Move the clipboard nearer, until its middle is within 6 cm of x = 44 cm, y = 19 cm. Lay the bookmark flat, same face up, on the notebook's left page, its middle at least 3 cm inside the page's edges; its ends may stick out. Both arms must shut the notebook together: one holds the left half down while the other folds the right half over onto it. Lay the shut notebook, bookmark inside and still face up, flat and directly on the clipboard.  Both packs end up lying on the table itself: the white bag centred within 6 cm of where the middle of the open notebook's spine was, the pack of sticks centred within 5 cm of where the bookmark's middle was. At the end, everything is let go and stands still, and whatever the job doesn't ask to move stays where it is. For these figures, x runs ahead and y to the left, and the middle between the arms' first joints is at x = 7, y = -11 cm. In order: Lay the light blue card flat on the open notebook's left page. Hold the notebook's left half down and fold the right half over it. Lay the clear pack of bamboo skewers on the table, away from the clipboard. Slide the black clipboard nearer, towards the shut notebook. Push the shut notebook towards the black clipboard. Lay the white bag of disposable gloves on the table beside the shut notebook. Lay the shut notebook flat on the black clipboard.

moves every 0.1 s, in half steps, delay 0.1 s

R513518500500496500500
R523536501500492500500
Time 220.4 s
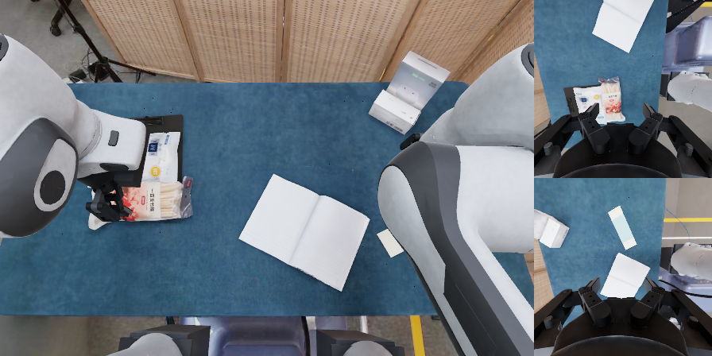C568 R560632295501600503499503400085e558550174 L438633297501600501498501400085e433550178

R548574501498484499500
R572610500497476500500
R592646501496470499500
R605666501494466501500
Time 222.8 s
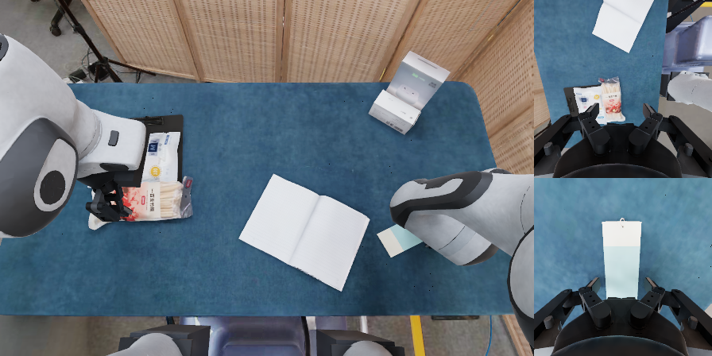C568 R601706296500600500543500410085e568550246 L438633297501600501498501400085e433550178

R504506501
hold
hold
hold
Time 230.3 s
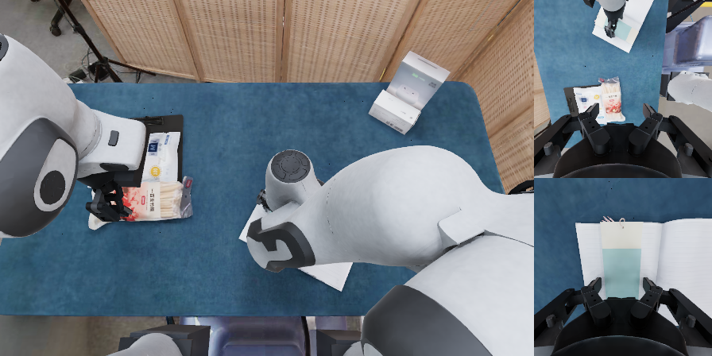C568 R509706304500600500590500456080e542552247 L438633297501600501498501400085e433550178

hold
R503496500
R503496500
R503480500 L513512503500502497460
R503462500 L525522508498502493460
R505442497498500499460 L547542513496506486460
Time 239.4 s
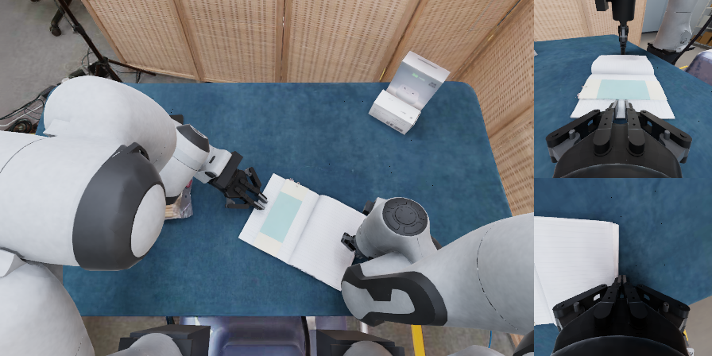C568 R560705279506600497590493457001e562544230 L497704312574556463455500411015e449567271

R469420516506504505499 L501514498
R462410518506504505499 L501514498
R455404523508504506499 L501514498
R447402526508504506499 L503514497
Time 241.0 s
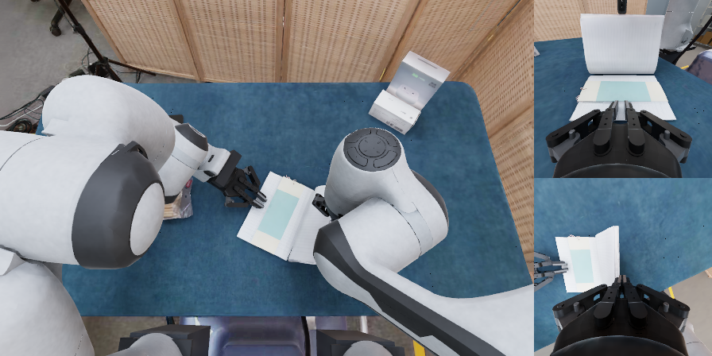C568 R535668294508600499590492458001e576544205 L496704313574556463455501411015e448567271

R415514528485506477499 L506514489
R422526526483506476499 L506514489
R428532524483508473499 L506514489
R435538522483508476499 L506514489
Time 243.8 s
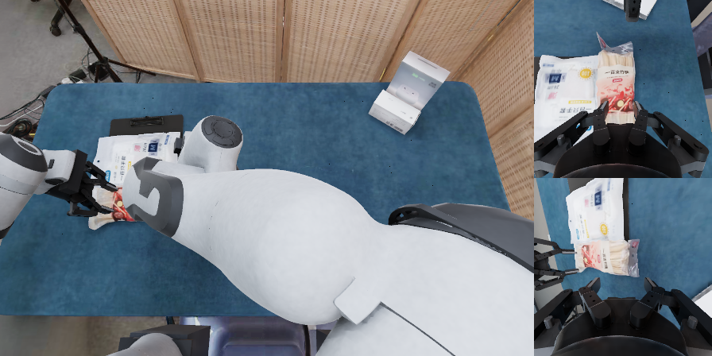C568 R443684308455589494589545506084e525555241 L396691309539592498505495400049e424549246

R455532517504492517500e485534547 L375498451504470527500
R469534516503496513500 L417512468502478517500
R476530517501498508500 L451528478500486510500
R477512515502498507500 L479526485498492506500
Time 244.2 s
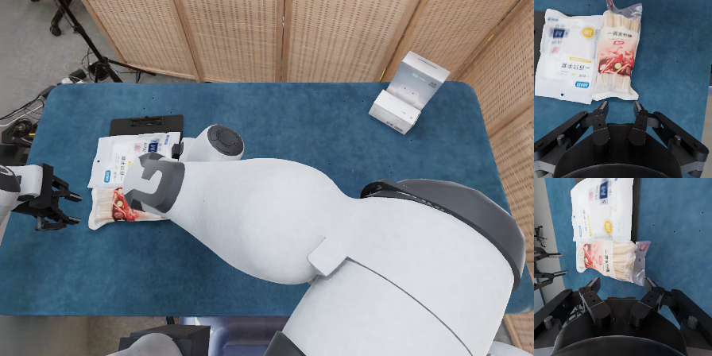C568 R439691308450586493586550510084e522560248 L377692303527596505519499402049e421548244

R477496515503500505500 L492516491
R477482512503500505500 L497504497
R478476511503500505500 L497494500
R481474510502500507500 L497490503
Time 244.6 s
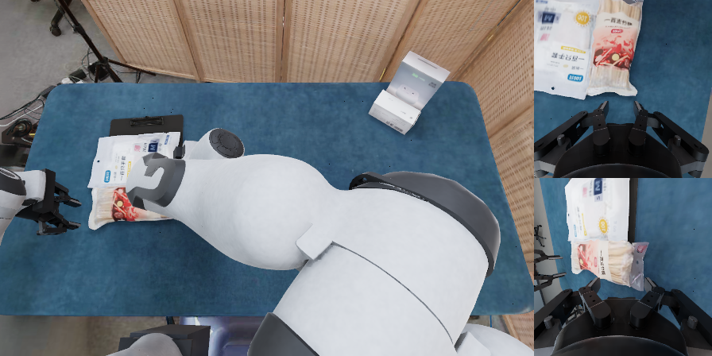C568 R439695309450586493586550511084e521562250 L375696301525597503521498402049e420550247

R482476509 L499490502
R486480507 L500490500
R492484504 L501490498
R497490500 L501490498
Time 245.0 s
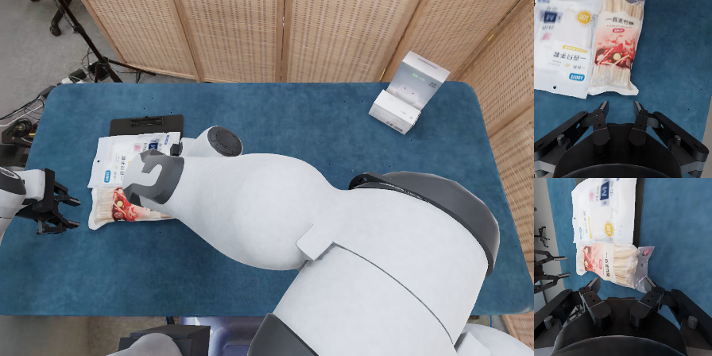C568 R437693310448585494585552511084e521562250 L375696302525597504521498402049e420550247

R501494498 L503492497
R504496495 L501494496
R504496495 L502498494
R502496494 L505500494
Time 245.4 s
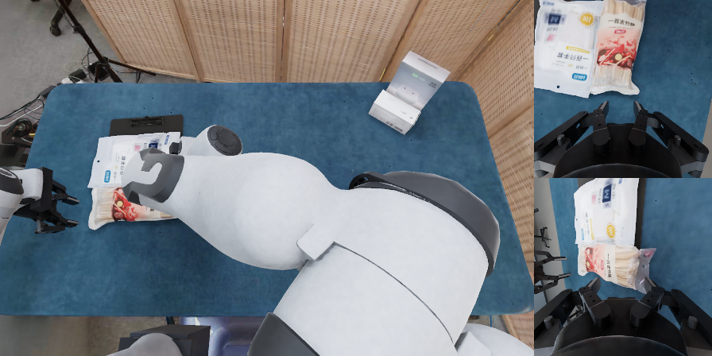C568 R436692311448585494584553511084e521562250 L374695302524597505522499402049e420549246

R502496494 L505500494
R502496494 L504500495
R504498495
R504498495
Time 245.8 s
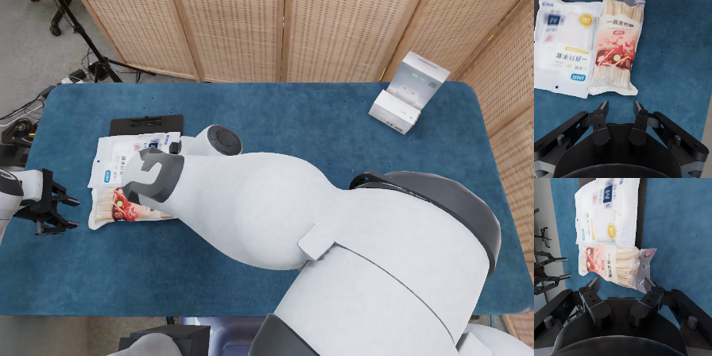C568 R436692311447585494584553511084e521562250 L375695301525597505522499402049e420549245

R505500494
R504500495
R503500497
hold
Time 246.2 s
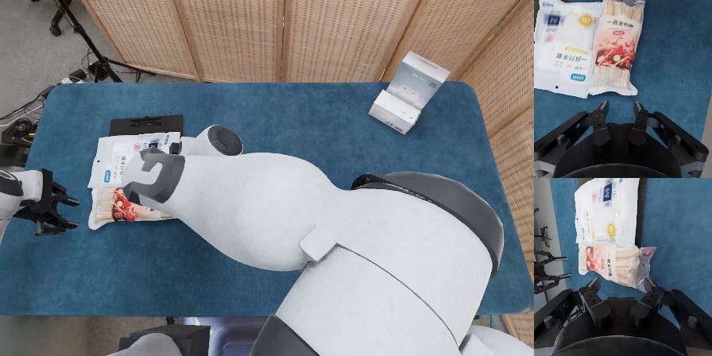C568 R436692310447585494584553511084e521562250 L375695301525597505522499402049e420549245

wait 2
R491510508 L493514505
R477518515500498500500 L488528511
R476532517 L487542513502500501500
R475544518501496498500 L486552514
R478552518 L487556513
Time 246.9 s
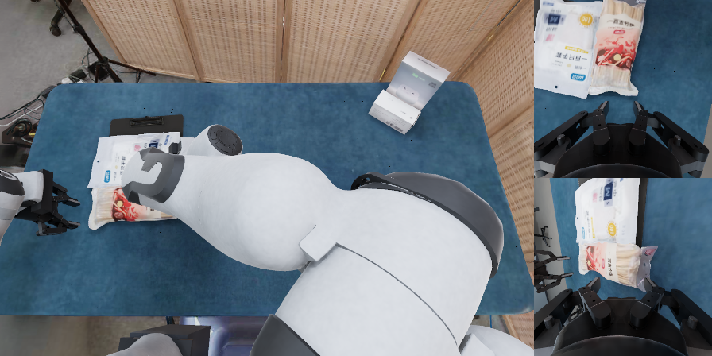C568 R436692310447585493584553511084e521562250 L375697302525597506523500403049e420550247

R479548516 L485546511
R476544517 L490540512
R474538515 L491534514
R473534517 L494532513
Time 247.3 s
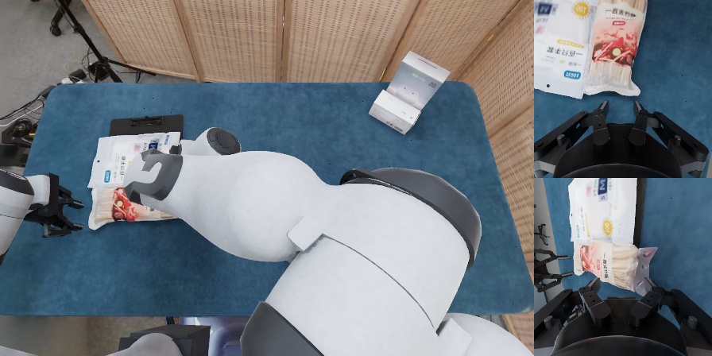C568 R435697310448585492584553512084e519565252 L375701302525597505523500403049e420552252

R472534515 L497530513
R472534515 L500530513
R472536515 L500530513
R474532515 L498526512
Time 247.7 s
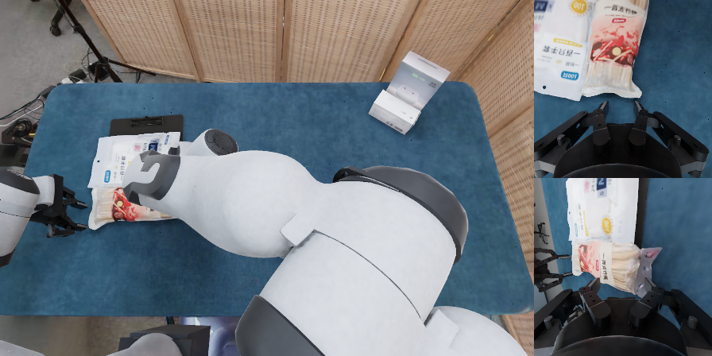C568 R434699310448585491584553512084e518566253 L376704302525597506523500403049e420553254

R478528518 L495522512
R480524518 L492518509
R482520519 L491516511
R482520519 L491516511
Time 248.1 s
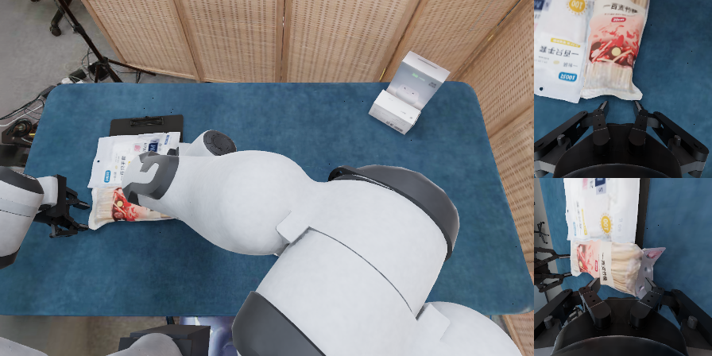C568 R433700310448585490584553512084e517568254 L376704302525597505523499403049e420554255

R483520517 L491516511
R484518516 L492514509
R490516510 L495512506
R493508505 L496506505
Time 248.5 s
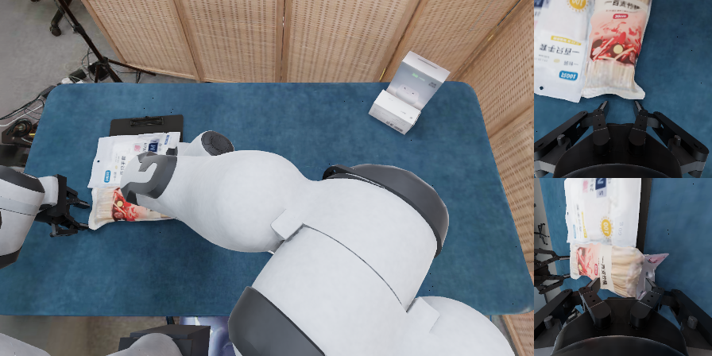C568 R431701311448585492584553513084e516569255 L376706303525597506522500403049e419555256

R496502502
hold
hold
hold
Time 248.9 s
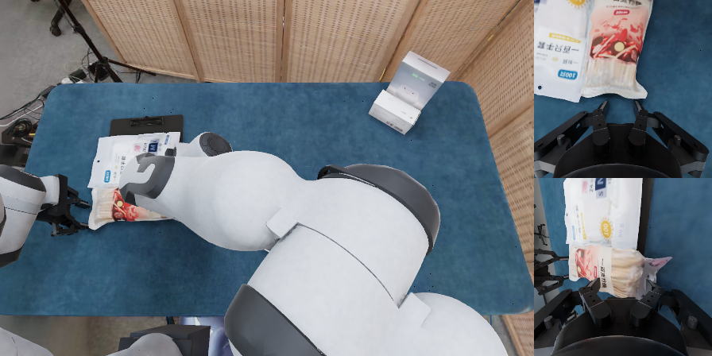C568 R430702312448585493584553513084e515570255 L375707303524597505522500402049e419555257

hold
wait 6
L504498498
L504498498
R503498500498500499460 L504498498
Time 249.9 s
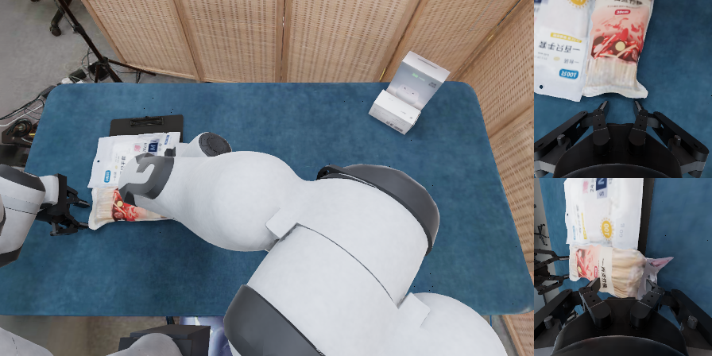C568 R430702312448585493584553513084e515570255 L375707304524597506522500402049e419555257

R503498500498500499460 L504498498
R503498500497500500460 L504498498
R501498496497500500462 L504498498
R502494491497500500472 L504498498
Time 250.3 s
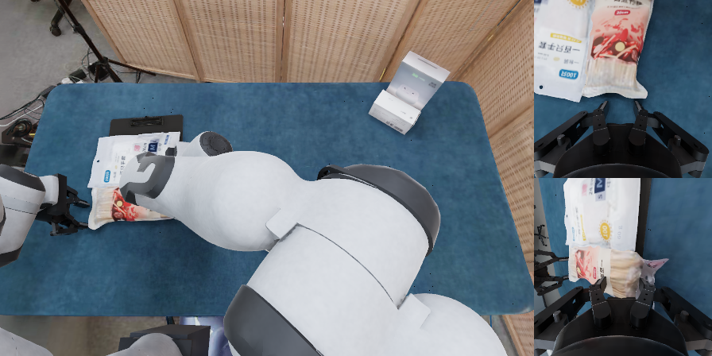C568 R431702313448585494584552513052e515570255 L375706304524597506522500402049e419555257

R499494489497498500481 L504498498
R500496487497498500490 L504500495
R497496487 L507500495
R493482486 L511486496
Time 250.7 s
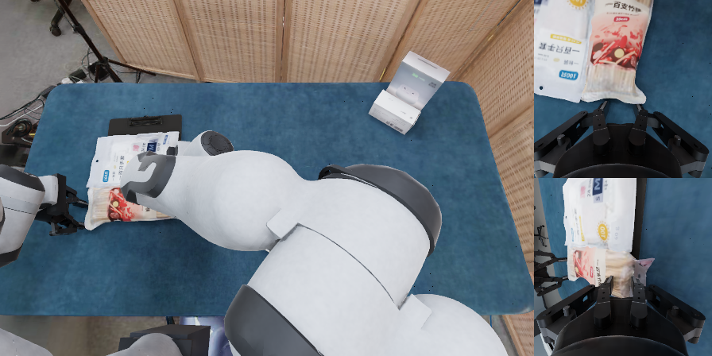C568 R432702313448585494584552513033e515570255 L374706304524597506522500403049e419555257

R487468487 L514474499
R485446487 L517452498
R483424486 L520432501
R484412484 L527422502
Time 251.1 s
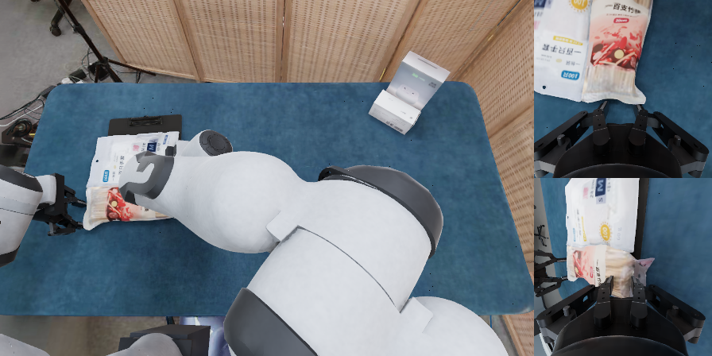C568 R431700313448585494584552514033e516569254 L374704304523597506523501403049e419554254

R488408483 L538418501499502494500
R502416478494500501500 L558426499499502492500
R513426477493500499500 L572436497498502490500
R529444477493498499500 L589454496496502492500
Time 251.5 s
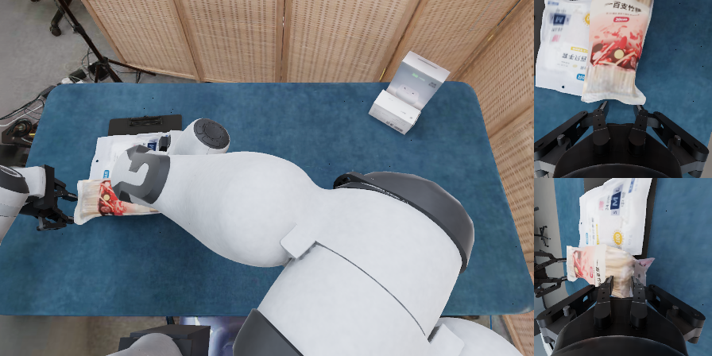C568 R432689315448585495584552514033e519564250 L375693305521597508523503403049e421549244

R539458478492498501500 L599468496495502491500
R552470478492498501500 L612480496496502492500
R561476480493496502500 L622486497496502492500
R578476484495494503500 L638490500497502495500
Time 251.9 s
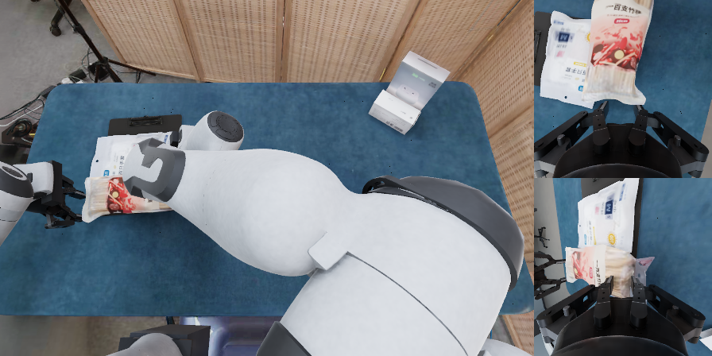C568 R441687315450586495585551512033e524559248 L385690305523597508525502403049e423546238

R591476484496494505500 L651490503
R599474483495492506500 L658488503
R602474483495492506500 L661486503500502497500
R602472483495492506500 L661486503
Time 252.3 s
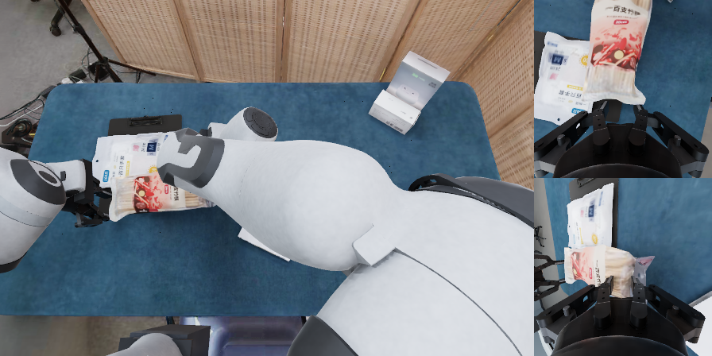C568 R460688317451587494586550513033e530556247 L403691306524597506525500403049e426544233

R601472482496492507500 L661486503500500497500
R599472481496492507500 L660488505
R598472482496492507500 L660488505501498496500
R598472482495490506500 L657488505
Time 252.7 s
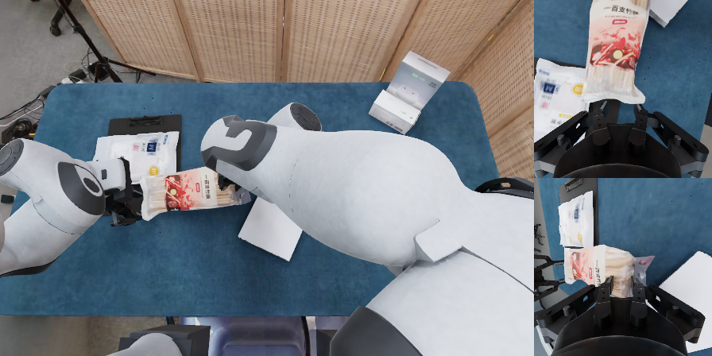C568 R479688319450587494585550514033e538552246 L423690306524597506525500403049e429543230

R596472484495490506500 L657490505501496498500
R596472484495490506500 L657490505
R596474484495490506500 L657490508
R596474484495490506500 L657490508500496497500
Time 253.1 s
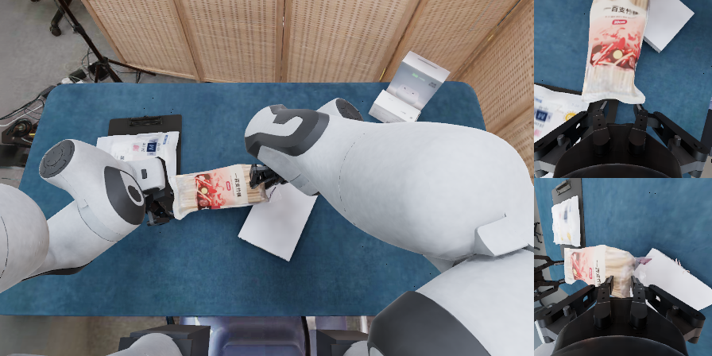C568 R496687320451587493585550516033e543550245 L440690306524597507527500404049e433543229

R596474484496490507500 L656490509
R596476484496490507500 L656492509
R596476484495492506500 L656494512501496498500
R597478477496492505500 L657496511
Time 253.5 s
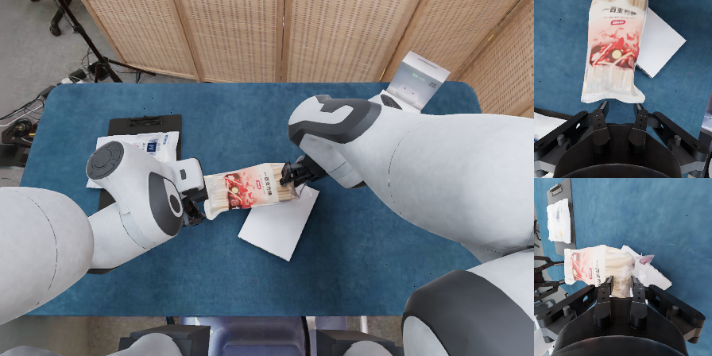C568 R518687322450586491585550518033e550549244 L462689305524597507529500404049e438543228

R597478471496492505500 L657500508
R597480461496490505500 L656502502501496498500
R598480454495490506500 L656502496
R599480449495490506500 L656502494501494498500
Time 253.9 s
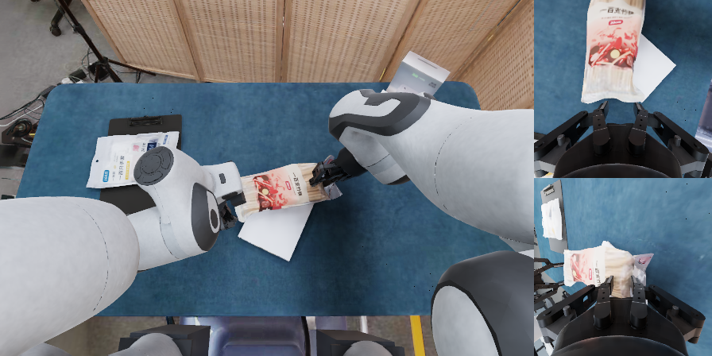C568 R537687321451587491585550519033e555549244 L481689303524597508530500405049e443543229

R599480447495490506500 L657502492501494498500
R599480447495490506500 L656502494501494498500
R599482447495492506500 L656502494
R597482448496492507500 L656504496501496498500
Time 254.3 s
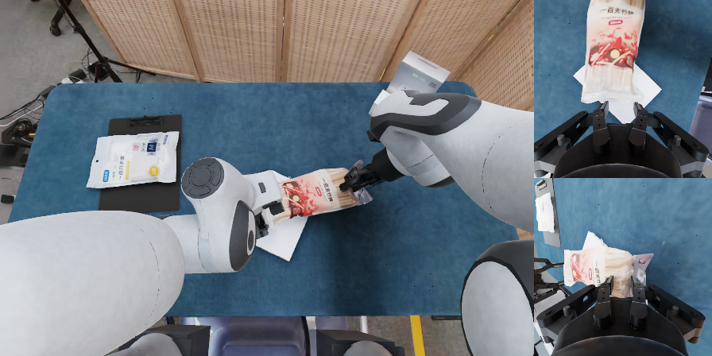C568 R556686317451587490584550520033e560548243 L501688297524597508532500405049e448544230

R597484448496490507500 L656504496
R598484451496490507500 L657506498503494500500
R598484454495490506500 L657506498503494500500
R598486457494488508500 L659506499504494498500
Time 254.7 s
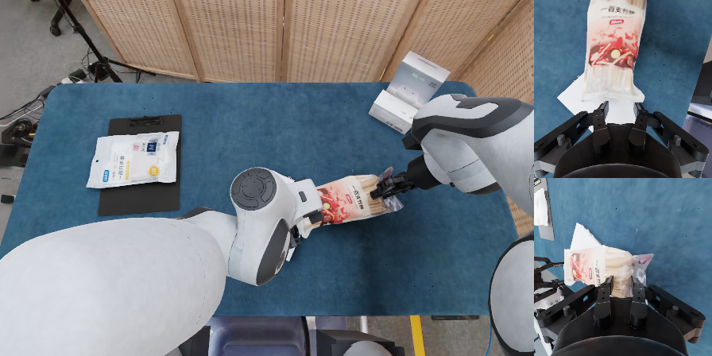C568 R575686312452587490584549522033e565548243 L520688292523597507533499406049e454546232

R600490458494488508500e539508509 L659506499503494497500
R598494459491488508500e540512517 L659508499504494498500
R600498458491490508500 L661510500504494498500
R598500459491490508500 L658510501
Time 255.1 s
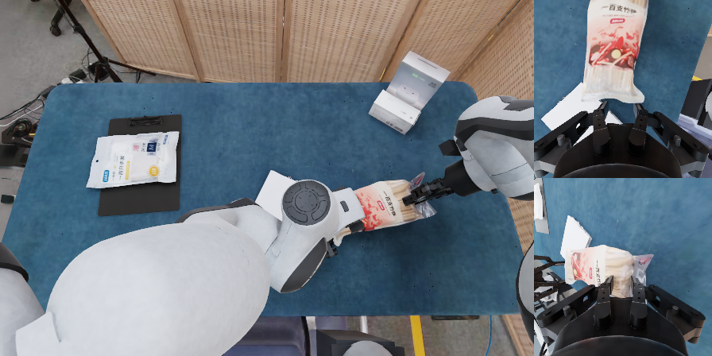C568 R591684309452587490584549524033e569549243 L536688288523597508535499406049e460548233

R597502461491490508500 L658510501
R587502463491490508500 L648510503
R579502464491490508500 L638510505
R564502467490492510500 L622510510
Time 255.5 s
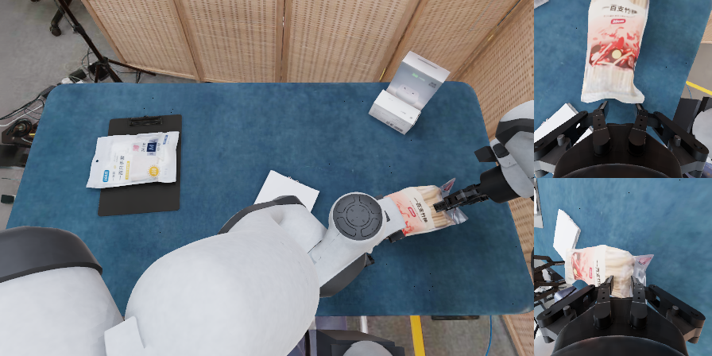C568 R609684305453588490584548525033e574551246 L554688284524597509536499407049e469552234

R550504468491492511500 L609510512
R536514472491492511500 L594520515
R526524472491492511500 L585530516
R512538473491494511500 L570546519
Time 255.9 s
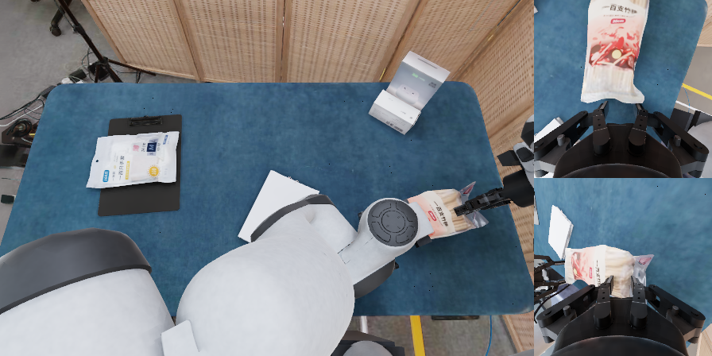C568 R620685303453588489584548525033e578554250 L566689282524597508536499407049e475556235

R499548476491494511500 L559556520
R488552480491494511500 L548558524
R482552488494496511500 L542556524
R484546492497496510500 L538548523505498497500
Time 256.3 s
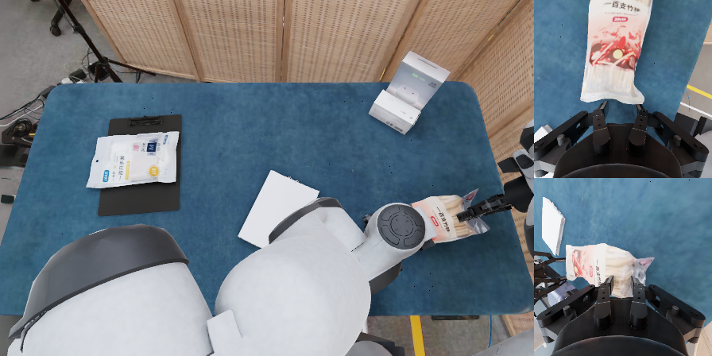C568 R624692301453587486583549525033e580558256 L569697281522597507536499407049e481561236

R488540495498498509500 L533542522507498495500
R493534496498498509500 L529536519507498495500
R498532499498498509500 L524534518505498494500
R501528498499498507500 L521532515504498495500
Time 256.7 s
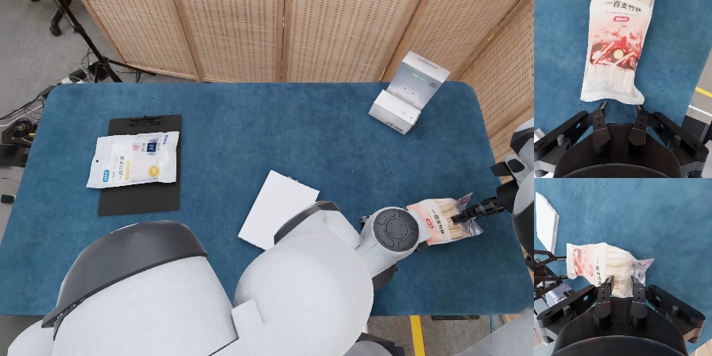C568 R624697301452587485583550526033e582561259 L568701282522597508537499407049e484563238

R504528501499500507500 L518530512504498495500
R503522500499500507540 L517528511
R504518501501500506540 L517526511
R502512501501500506540 L515520510
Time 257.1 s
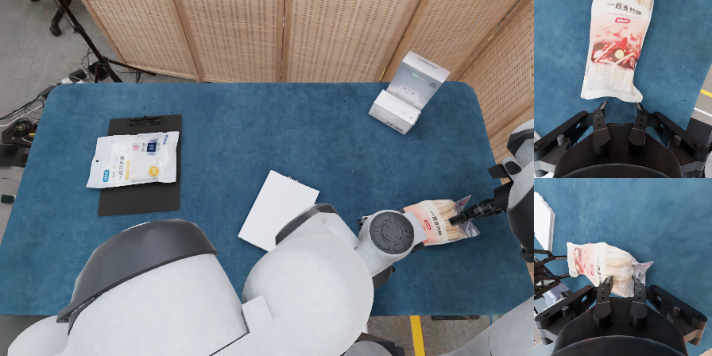C568 R625700301452586484582551525046e583564262 L568704282523597509537500407049e485565238

R503508503501500506539 L511518509
R506506502501500506530 L508518506
R507506501501500506521 L505518507
R504506498501500506512 L505518507
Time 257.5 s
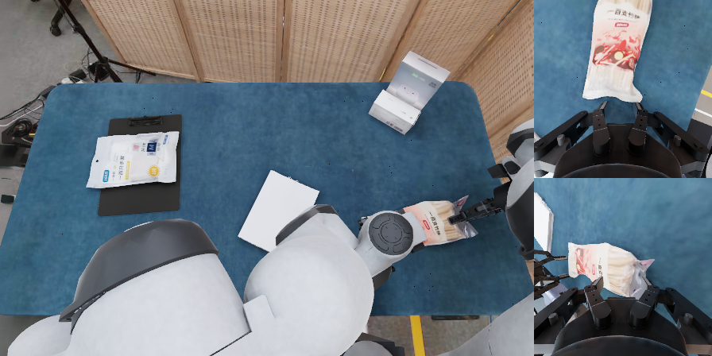C568 R625701302452586484582551526077e583564262 L569704282523597509537500407049e485565238

R503506497 L505518507
R500506497 L505518507
R500504497 L505518507
R497504497 L505518507
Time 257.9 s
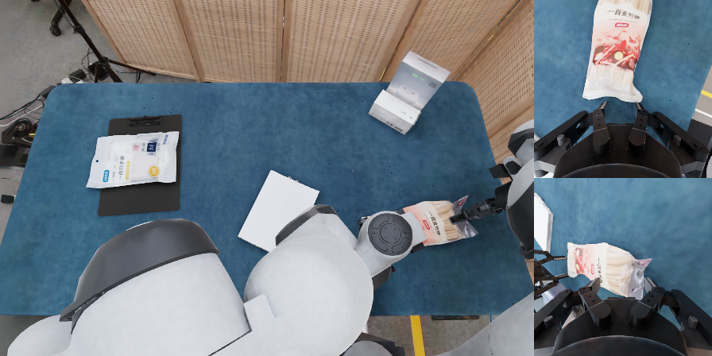C568 R626701302452586485582551526085e584565262 L569704282523597509537500407049e486565239

R498504496 L503516505
L505512504
L507504504
L509498502
